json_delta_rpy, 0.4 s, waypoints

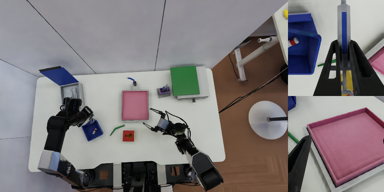R 340 -77 137, 51 85 -15, 86 -51 3, 83. L 369 246 128, 20 -17 -96, 65 -72 26, 14. Camera 286 -58 960, 20 0 -98, -5 -100 -1

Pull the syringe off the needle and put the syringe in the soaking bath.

{"right": {"position": {"x": 79.5, "y": -34.8, "z": 19.3}, "rotation": {"roll": 8.3, "pitch": -2.2, "yaw": -18.9}, "grip": 0.87}, "left": {"position": {"x": 55.2, "y": 84.9, "z": -21.9}, "rotation": {"roll": 16.9, "pitch": -13.5, "yaw": -14.1}, "grip": 0.00}}
